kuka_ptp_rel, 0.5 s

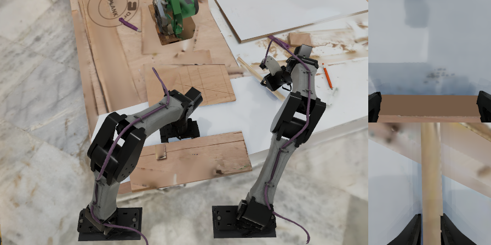R joints -24 152 133 -55 -26 -57, 545 -390 14, 39 30 -87, 60 -80 -1, 17. L joints -38 123 88 -60 4 -47, 289 -13 21, -12 0 -99, 15 -99 -2, 90. Camera 7 -34 829, 40 0 -92, -2 -100 -1

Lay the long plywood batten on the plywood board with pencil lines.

R: PTP_REL {A1 1.36, A2 -2.37, A3 6.21, A4 -9.94, A5 -0.54, A6 -2.34}
R: GRIP(0.0)
L: PTP_REL {A1 -1.14, A2 -6.13, A3 1.31, A4 -5.12, A5 -2.36, A6 3.07}
